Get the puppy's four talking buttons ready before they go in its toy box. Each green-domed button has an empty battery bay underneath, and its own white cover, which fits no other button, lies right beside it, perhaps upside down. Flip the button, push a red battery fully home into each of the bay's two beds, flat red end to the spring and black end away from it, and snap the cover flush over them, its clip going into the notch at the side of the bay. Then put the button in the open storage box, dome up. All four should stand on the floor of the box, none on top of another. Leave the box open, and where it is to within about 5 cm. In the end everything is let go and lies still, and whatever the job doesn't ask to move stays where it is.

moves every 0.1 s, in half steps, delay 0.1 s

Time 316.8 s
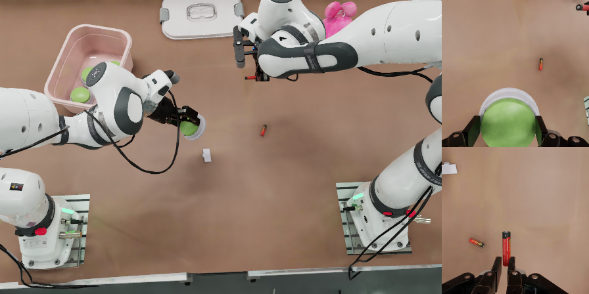C567 R529747413494600502499498600009e610629335 L476751374555583507583446485067e378630302

R461420480485598513491 L534426534470458449490
R457410478481604515491 L532420538465462440490
R455404478479614519491 L534414540455460430490
R451392478473628523491 L532400548442460413490
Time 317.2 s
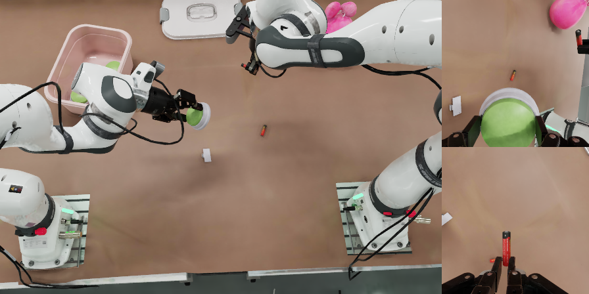C567 R524736411490599502554504584009e612628331 L481740377575565509564424515067e375630300

R447382479471632527491 L523398555433462405490
R449378480466626530491 L511402559427472398490
R451378480462622532491 L505410562421480394490
R453380480458614536491 L503420568415494390490
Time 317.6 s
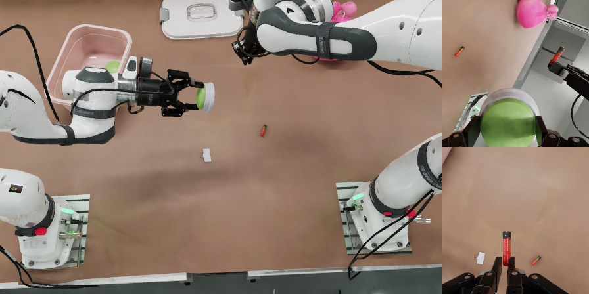C567 R517720409478598501593521530009e615627326 L487722382597523507517415550067e373629305

R453380482456608538491 L504430578411504386490
R451380482452600542491 L506436588412518384490
R451380482450596544491 L509444601412526384490
R451378482446590543491 L513448607417538388490
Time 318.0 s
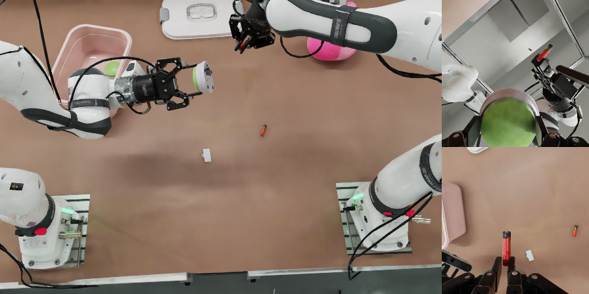C567 R511704407460592499588538470009e618627320 L486703385594467502479444580067e373633329

R451376482442586545491 L517454605427550390490
R451374484438582545491 L514472593444548407490
R451374486434578547491 L514486579458542422490
R454376490430574545491 L513506557472528449490
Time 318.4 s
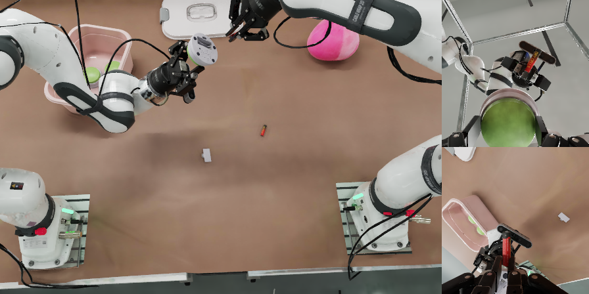C567 R504688404441581497554537425009e621627315 L487691396565424501482486597067e375650362

R454378492428570543491 L512516537483516469490
R450402496436558537491 L511524523491508486490
R444424497444548533491 L507524514496506496490
R438462501463530526491 L506526510e509522512
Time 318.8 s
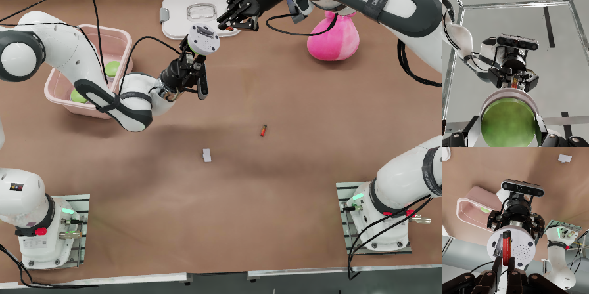C567 R498673402426567495519513403009e622627312 L488689400550413503489497599067e378662373

R430492501477518521491 L504528510
R442504503487510513491 L504530508
R454508506492506510491 L504530508
R470502509496504510491 L504524506
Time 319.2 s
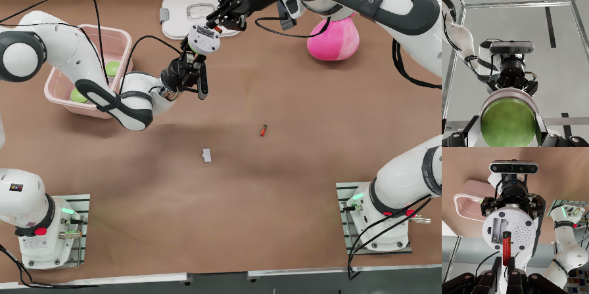C567 R491672400422562495508503400009e621627313 L488690401550414502490497599067e379663373

R477492511496502510491 L504516506
R482486509498502510491 L504508504
R484486507498502510491
R484484507498502510491 L500496498
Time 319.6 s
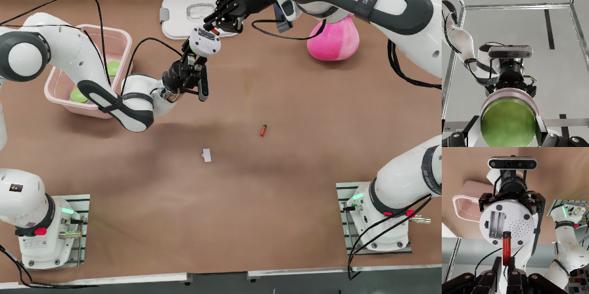C567 R490674401422562495508502400009e620627314 L488693402550414503490498600067e379665375

R484484507498502510491 L498494498
R486488507500500508491 L498496498
R490494506 L498496498
R492496506 L498496498
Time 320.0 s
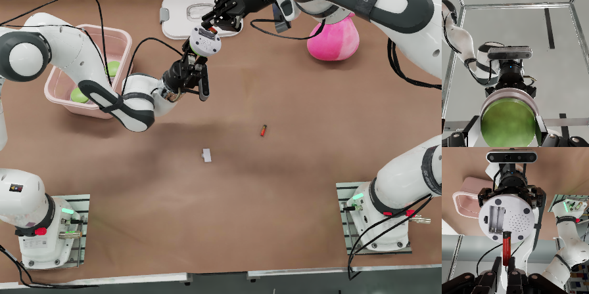C567 R489672401420559496506501400009e620627314 L488693402550413503491498600067e380666375

R496496506 L498496498
R498496506 L498496498
R498496504 L498496498
R500496500 L498498498
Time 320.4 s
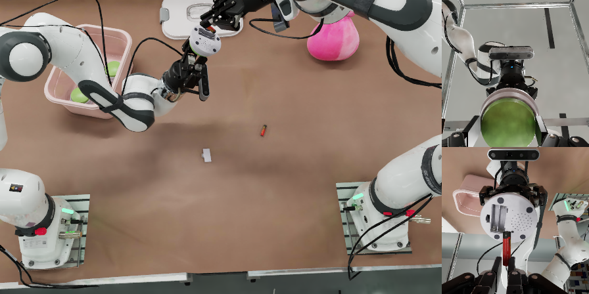C567 R488672402419559496507502400009e620627315 L488693402550413503491498600067e380666375

L498498498
L498498498
L498498498
hold
hold
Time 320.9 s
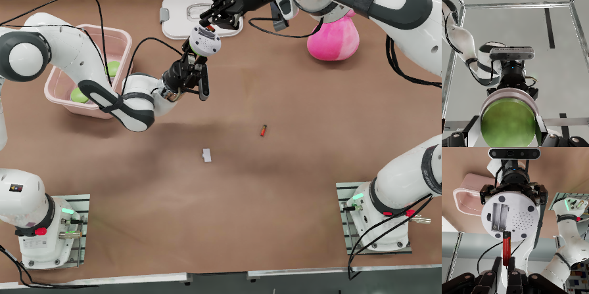C567 R488672402419558496507502400009e620627315 L488692402550413503491498600067e380666375

hold
hold
hold
hold
hold
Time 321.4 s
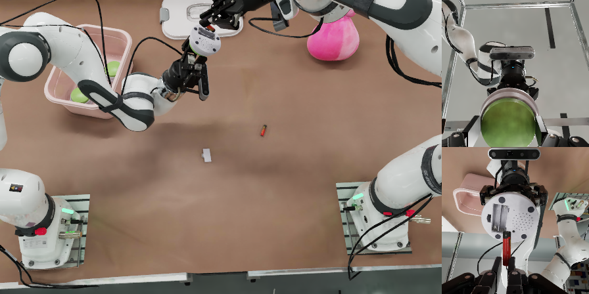C567 R488672402419558496507502400009e620627315 L488692402550413503490498600067e379665375

hold
hold
hold
hold
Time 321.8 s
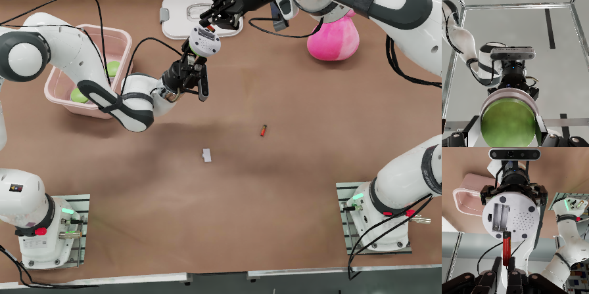C567 R488672402419558495507502400009e620627315 L488692402550414503491498600067e379665375

R500504504 L502500500502494500490
R500508508498502500491 L502500500506488500490
R495516516 L502500500508482500490
R493524524496504500491 L502500500510480500490
R489532529 L502500500508484500490
R486534533496506500491 L502500500504490500490
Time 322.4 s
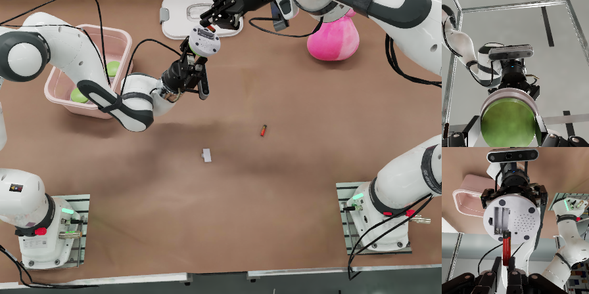C567 R488673403419558495507501400009e620627316 L488692402550414503484494599067e379665374

R487526529 L502500500502494500490
R487514523
R489506517
R489500515
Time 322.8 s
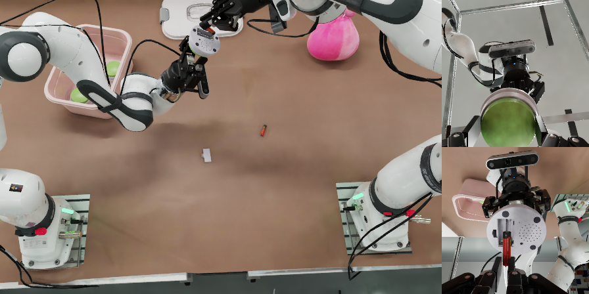C567 R487677405419559494506498400009e618627318 L488692402551414503482493598067e379665374

R489498515
R489498515
R489500512
R492502508
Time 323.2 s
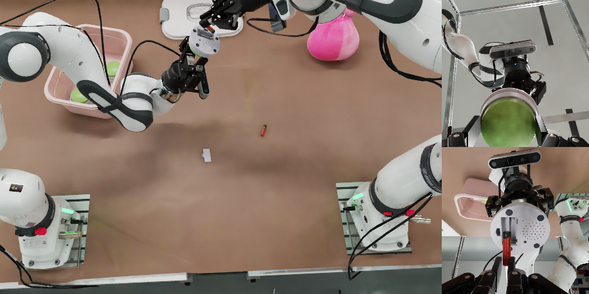C567 R487676406419559496504499400009e618627319 L488692401551414503481492598067e379665374

R492502504
R496502502
hold
hold
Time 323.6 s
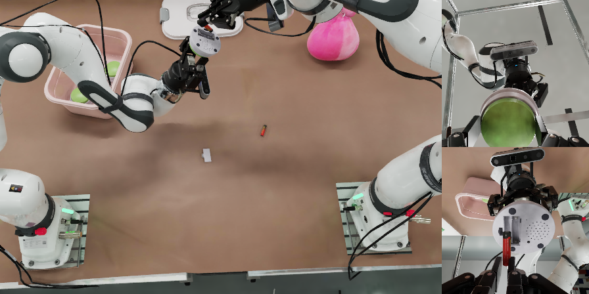C567 R486677407419558496504499400009e618627320 L488692401550414503481492598067e380665374

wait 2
R502502498
R500504498502498500491
R500508496
R500514496
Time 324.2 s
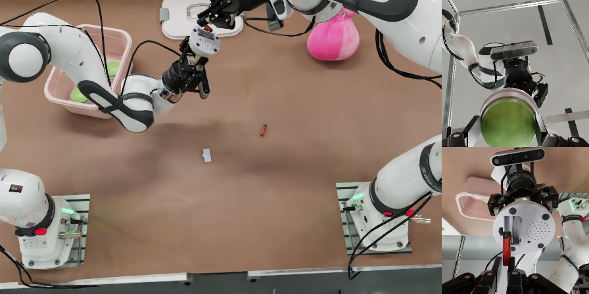C567 R486677407419558496505500400009e617627320 L488692402550414503481492598067e380665374

R500518498
R500524498
R500526498
R500526498
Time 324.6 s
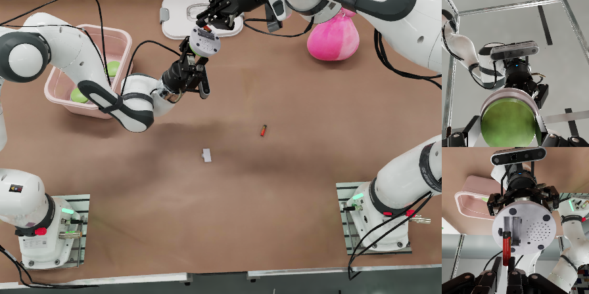C567 R485678407419558496505500400009e617627320 L488692402550414503481492598067e380665374

R502522496
R504518496
R506514496
R508512496
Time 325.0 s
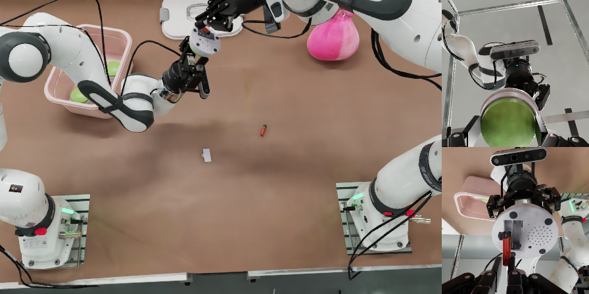C567 R484679407419558496506500400009e616627321 L488692402550414503481492598067e380665374

R508512496
R508512496
R508512496
R506508496
R504504496
R504498496
